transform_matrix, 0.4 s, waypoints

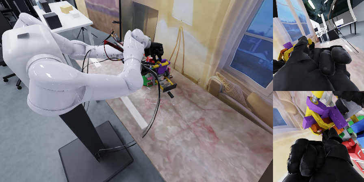R 599 -37 241, -3 -26 -97, -97 25 -4, 8, tips -7 -140 175, -8 -162 177, -18 -134 104, -4 -136 98, 14 -135 95. L 513 -91 266, 59 -63 51, -15 -70 -70, 13, tips 17 142 190, 14 166 179, 1 131 108, 14 131 99, 30 132 94. Camera 39 -550 773, 39 54 -75, 81 -59 0
right matrix: -0.256 -0.966 -0.025 0.599 -0.933 0.254 -0.255 -0.037 0.253 -0.042 -0.966 0.241; gripper: 0.008; thumb: -0.007 -0.140 0.175; index: -0.008 -0.162 0.177; middle: -0.018 -0.134 0.104; ring: -0.004 -0.136 0.098; little: 0.014 -0.135 0.095
left matrix: -0.797 -0.145 0.587 0.513 -0.335 -0.702 -0.628 -0.091 0.503 -0.697 0.511 0.266; gripper: 0.013; thumb: 0.017 0.142 0.190; index: 0.014 0.166 0.179; middle: 0.001 0.131 0.108; ring: 0.014 0.131 0.099; little: 0.030 0.132 0.094

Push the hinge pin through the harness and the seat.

right matrix: -0.247 -0.968 -0.037 0.598 -0.912 0.245 -0.330 -0.039 0.328 -0.048 -0.943 0.235; gripper: 0.000; thumb: -0.008 -0.140 0.175; index: -0.008 -0.163 0.177
left matrix: -0.798 -0.145 0.585 0.513 -0.334 -0.702 -0.629 -0.091 0.502 -0.697 0.512 0.266; gripper: 0.000; index: 0.014 0.167 0.179
